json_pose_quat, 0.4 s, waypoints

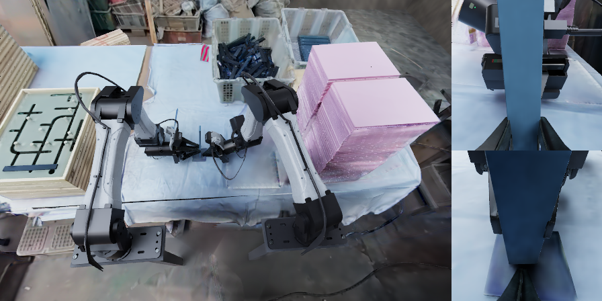R 351 23 14, -3 89 -46, 100 2 -3, 0. L 355 55 56, -2 -100 -2, -100 2 7, 21. Camera -74 0 768, 50 -7 -86, -7 -100 4
{"right": {"position": [0.351, 0.023, 0.014], "rotation": [0.380, -0.604, -0.603, -0.357], "gripper": 0.000}, "left": {"position": [0.355, 0.055, 0.056], "rotation": [0.518, 0.517, -0.491, 0.472], "gripper": 0.021}}

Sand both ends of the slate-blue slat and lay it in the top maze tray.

{"right": {"position": [0.355, 0.017, -0.004], "rotation": [0.357, -0.620, -0.606, -0.348]}, "left": {"position": [0.344, 0.058, 0.049], "rotation": [0.486, 0.521, -0.522, 0.469], "gripper": 0.000}}
